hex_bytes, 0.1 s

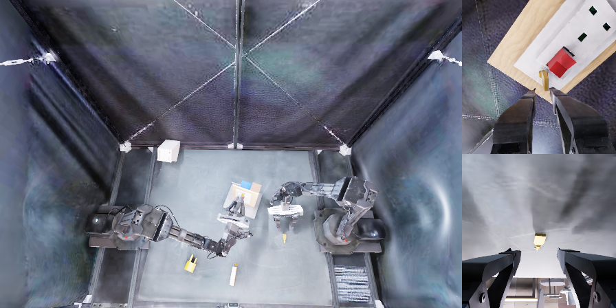R 252 1209 215, 5 78 -62, 100 0 8, 41. L 42 1050 311, 35 0 94, -69 67 26, 15. Camera 1251, 0 90 44, 100 -1 0

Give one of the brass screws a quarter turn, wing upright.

8008008008008008004A5800800800800800800BD3
